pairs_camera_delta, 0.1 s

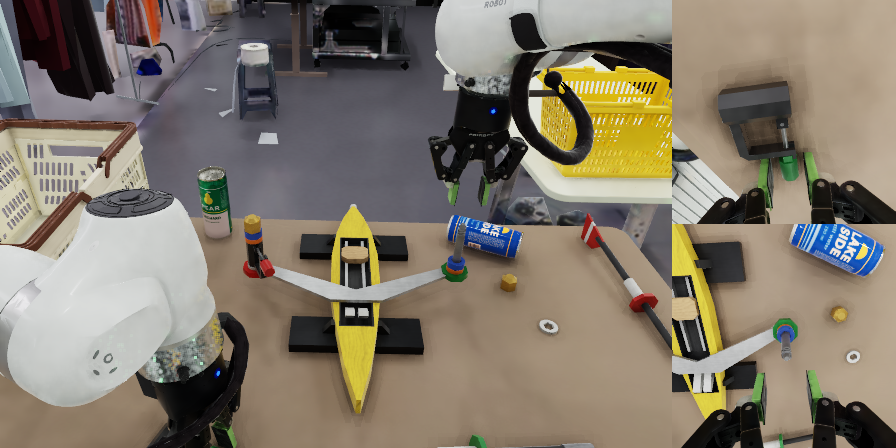R 198 -44 768, -2 82 57, 100 2 0, 41. L -142 272 606, 9 85 52, 38 -51 77, 31. Camera 585, 2 -83 -56

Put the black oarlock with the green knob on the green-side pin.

R: position x=+0 y=+0 z=+0 rotation rx=+0.1 ry=+0.0 rz=+0.0 grip=-1 | L: position x=+1 y=+3 z=+2 rotation rx=+0.1 ry=+0.1 rz=+0.0 grip=-31
